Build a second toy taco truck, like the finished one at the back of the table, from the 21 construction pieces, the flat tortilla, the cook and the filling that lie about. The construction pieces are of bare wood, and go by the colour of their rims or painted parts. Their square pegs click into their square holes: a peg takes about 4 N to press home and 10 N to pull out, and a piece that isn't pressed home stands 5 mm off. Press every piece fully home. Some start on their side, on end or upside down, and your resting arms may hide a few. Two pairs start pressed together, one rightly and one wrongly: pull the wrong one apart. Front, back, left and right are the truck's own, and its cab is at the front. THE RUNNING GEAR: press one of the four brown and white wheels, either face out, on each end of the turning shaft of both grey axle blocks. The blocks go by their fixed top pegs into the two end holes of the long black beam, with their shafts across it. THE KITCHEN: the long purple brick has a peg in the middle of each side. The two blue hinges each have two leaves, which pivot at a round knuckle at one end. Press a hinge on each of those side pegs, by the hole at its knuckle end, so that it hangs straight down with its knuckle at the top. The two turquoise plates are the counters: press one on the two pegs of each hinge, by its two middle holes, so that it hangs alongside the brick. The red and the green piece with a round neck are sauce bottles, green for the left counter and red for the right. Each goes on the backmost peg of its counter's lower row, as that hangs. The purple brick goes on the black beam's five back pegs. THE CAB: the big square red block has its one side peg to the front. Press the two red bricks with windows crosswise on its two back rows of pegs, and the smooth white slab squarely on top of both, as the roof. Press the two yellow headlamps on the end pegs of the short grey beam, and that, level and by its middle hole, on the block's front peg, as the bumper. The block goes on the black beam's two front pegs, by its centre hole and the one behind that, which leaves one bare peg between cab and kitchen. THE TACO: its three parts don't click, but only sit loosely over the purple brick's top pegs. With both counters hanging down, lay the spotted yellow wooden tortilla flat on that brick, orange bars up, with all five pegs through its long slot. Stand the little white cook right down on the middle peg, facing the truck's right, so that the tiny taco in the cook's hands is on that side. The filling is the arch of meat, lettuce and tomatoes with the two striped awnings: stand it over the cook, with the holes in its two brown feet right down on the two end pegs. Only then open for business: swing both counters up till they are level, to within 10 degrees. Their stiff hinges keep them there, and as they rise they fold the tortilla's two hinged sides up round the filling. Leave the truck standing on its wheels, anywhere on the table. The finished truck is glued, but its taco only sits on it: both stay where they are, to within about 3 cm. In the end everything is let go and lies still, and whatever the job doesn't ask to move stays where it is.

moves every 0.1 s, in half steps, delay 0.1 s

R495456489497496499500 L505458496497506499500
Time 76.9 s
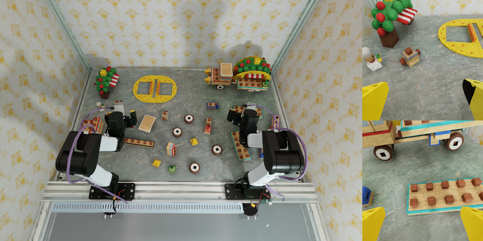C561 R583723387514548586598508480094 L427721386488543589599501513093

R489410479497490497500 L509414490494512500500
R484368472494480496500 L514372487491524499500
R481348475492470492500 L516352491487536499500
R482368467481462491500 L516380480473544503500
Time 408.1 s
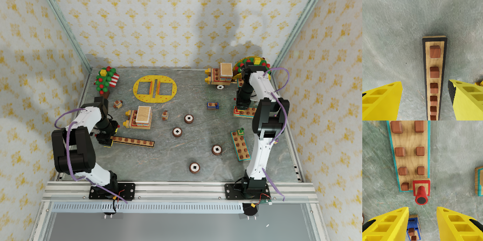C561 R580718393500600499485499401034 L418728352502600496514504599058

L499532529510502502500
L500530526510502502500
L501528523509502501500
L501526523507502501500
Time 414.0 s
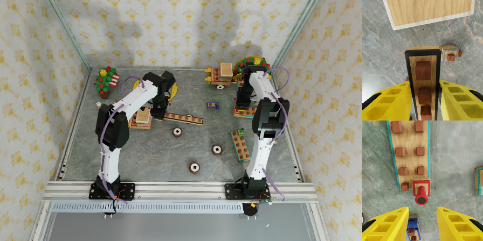C561 R580718393500600499485499401034 L480711378502600502518498598031

L518510512493500505490
L504502505493500505490
L508502514
L510508518495500504490
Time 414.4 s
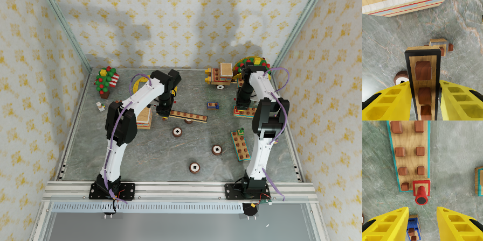C561 R580718393500600499485499401034 L485714382502600502519498598031

L509514516493500505490
L509512516493500505490
L508512514495500504490
L508510514495500504490
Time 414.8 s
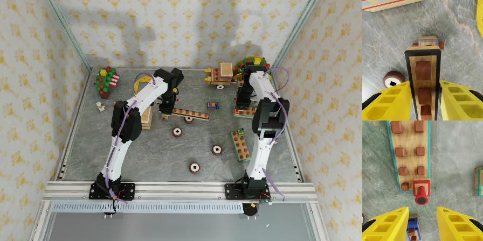C561 R580718393500600499485499401034 L488717387502600502519498598031

L502516504495500504490
L497518499495500504490
L492520492495500504490
L495518493495500504490
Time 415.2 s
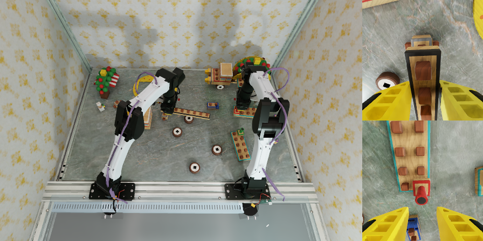C561 R580718393500600499485499401034 L489719389501600501519499598031

L497518499
L501516502
L501520502
L501522502
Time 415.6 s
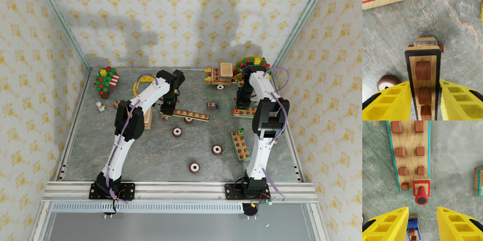C561 R580718393500600499485499401034 L489722388500600499519501598031

L502514504
L502508504
L502504504
L502500504
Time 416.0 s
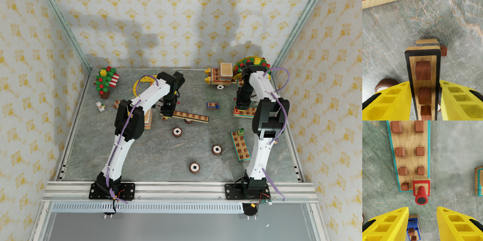C561 R580718393500600499485499401034 L488724387500600499519501598031

hold
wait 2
L503504503
L509508505504500498490
L509508505
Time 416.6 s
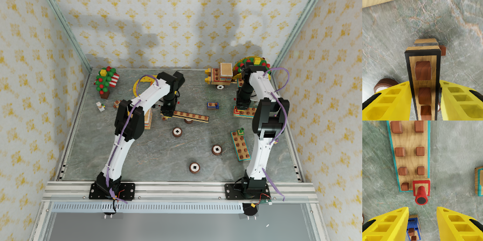C561 R580718393500600499485499401034 L489724388500600499519501598031

L508508503
L505502502
hold
hold
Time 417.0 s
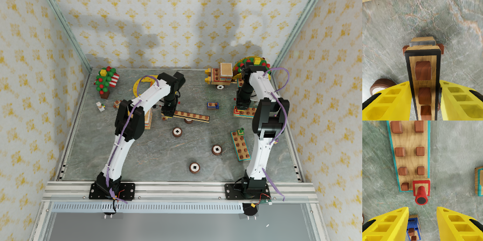C561 R580718393500600499485499401034 L490725388501600500519499598031

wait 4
L497514499497500503490
L497528497495500504490
L497528497495500504490
L497522497
L498522496495500504490
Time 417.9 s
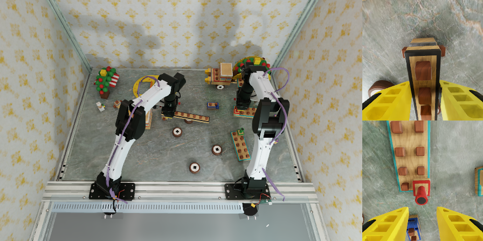C561 R580718393500600499485499401034 L490727388500600500519500598031

L498524494494500502490
L497526493493500503490
L499528492493500503490
L498534490491500504490
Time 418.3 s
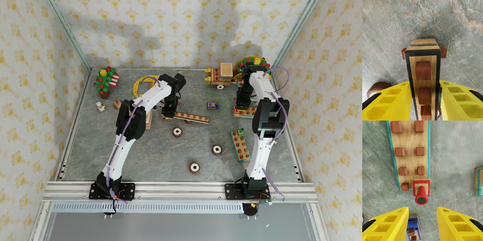C561 R580718393500600499485499401034 L490728388500600499519501598031

L497540488490500502490
L497538488490500502490
L497536488490500502490
L497532488490500502490
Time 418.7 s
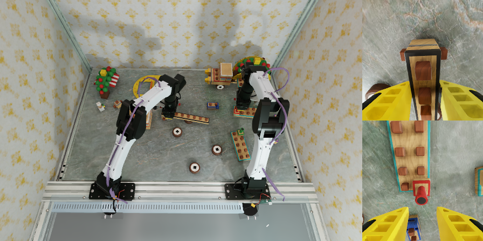C561 R580718393500600499485499401034 L490729388499600499519501598031

L497532488490500502490
L497532488490500502490
L499520492493500503490
L498510494496500502490
L498510494
L498510494
L498510494
L498510494
L498510494
L498510494
L498510494
L498510494
L498510494
L498510494
L498510494
L498510494
L498510494
L498522490494500500490
L497536484492500501490
L496550480487500501490
L494566474484500503490
L496564476480500504490
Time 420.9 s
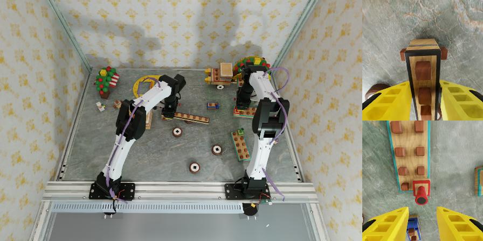C561 R580718393500600499485499401034 L490729388500600500519500598031

L497562477478500505490
L497562477479500502490
L494564474481500497490
L494564474485500500490
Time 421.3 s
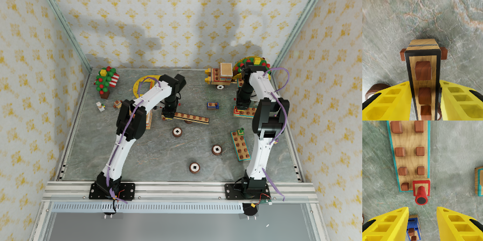C561 R580718393500600499485499401034 L490729388499600499519501598031

L497562477489500500490
L499562477487500505490
L497564477486500508490
L498562479482500510490
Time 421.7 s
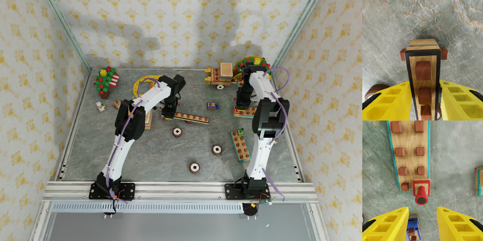C561 R580718393500600499485499401034 L490729388500600501519499598031

L495564478476500510490
L495546483483500505490
L495526489492500501490
L495514493497500499490
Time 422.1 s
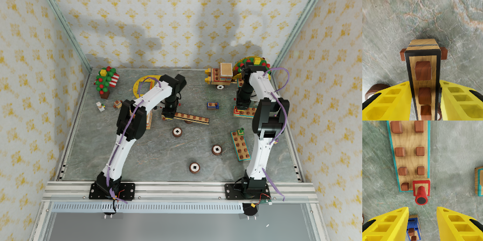C561 R580718393500600499485499401034 L490729388498600499519501598031

L498498501501500497490
L495502498
L497502497
L497502497
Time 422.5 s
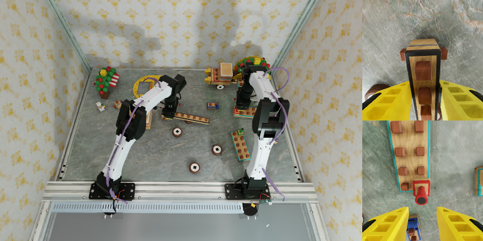C561 R580718393500600499485499401034 L490729388499600500519500598031

L497502497
L495502498
L495502498
L497502497
L497502497
L495502498
L497502497
L497502497
L495502498
L497502497
L484464477
L472424455
L452394433499498503490
L439362422502496504490
L456364447508496499490
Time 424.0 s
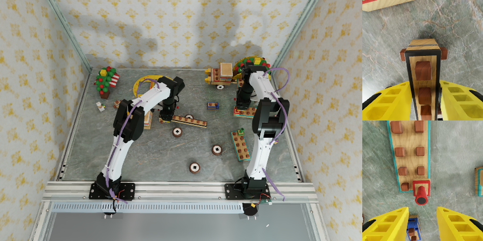C561 R580718393500600499485499401034 L485728382495600495518506598031

L448356450513496495490
L431364445512494497490
L414382434510494502490
L410386442510494502490
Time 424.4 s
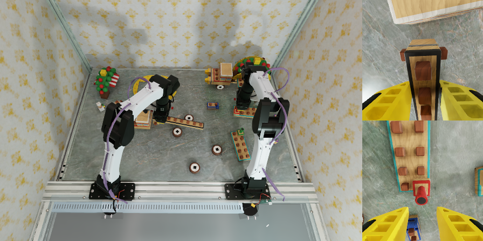C561 R580718393500600499485499401034 L479714372495600495518506598031

L406396453512492503490
L427418470512494502490
L425428467512496503490
L419430463512498503490
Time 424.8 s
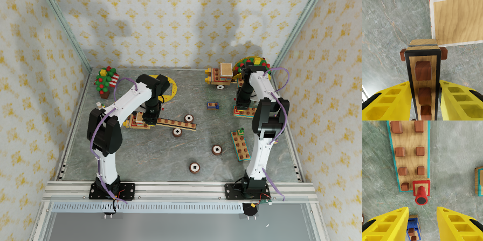C561 R580718393500600499485499401034 L469706366494600495513506599031

L408428457512500503490
L425428471513500501490
L422434470514502503490
L418444465512502503490
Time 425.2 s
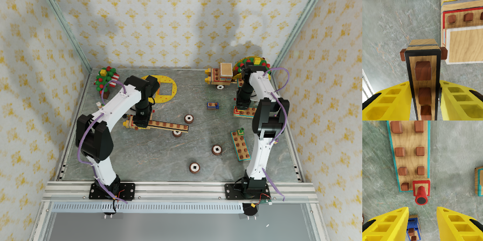C561 R580718393500600499485499401034 L460703361493600495510506599031

L401450455510502504490
L422446470514502503490
L422452470514504503490
L420462469513504505490
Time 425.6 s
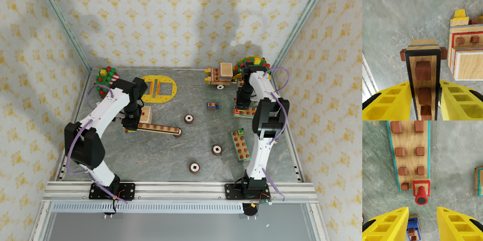C561 R580718393500600499485499401034 L449701356492600495508506600031

L402472463511502506490
L425466477515502505490
L429474487517504504490
L426486490519506505490
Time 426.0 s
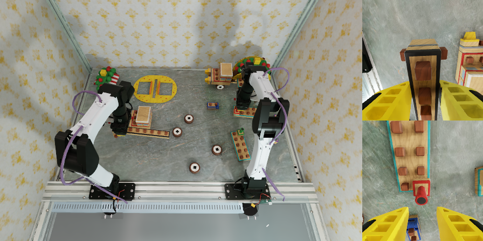C561 R580718393500600499485499401034 L438702351490599492506508600031

L408498489518504506490
L430486499522506506490
L442496518524508505490
L446512527525508507490
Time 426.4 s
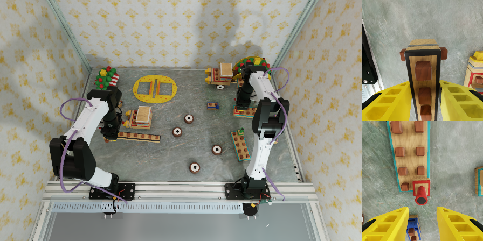C561 R580718393500600499485499401034 L427706347489599490504510599031

L436530529523504508490
L448524537523504508490
L467516544525506507490
L480512550522506506490
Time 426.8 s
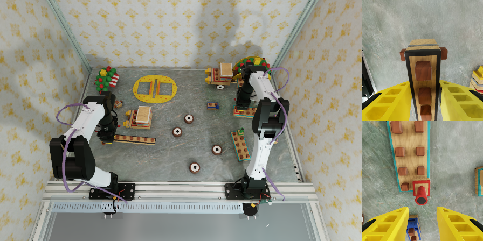C561 R580718393500600499485499401034 L421714348489599491503509600031

L483516548520504507490
L483516546518504507490
L482516545518504507490
L481514538518502506490
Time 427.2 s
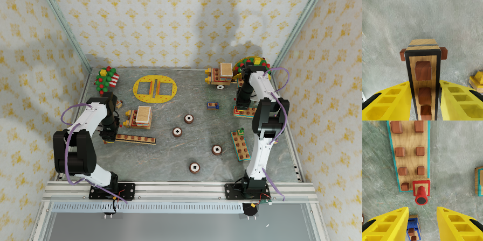C561 R580718393500600499485499401034 L421720351489599493504508600031

L482514534518502506490
L481510527518502506490
L483506527518502506490
L483500527518502506490
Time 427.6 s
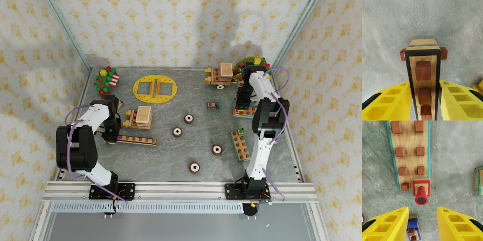C561 R580718393500600499485499401034 L421727353488599493505508600031

L483496527518502506490
L482496525518502506490
L482490525516502506490
L482490525516502506490
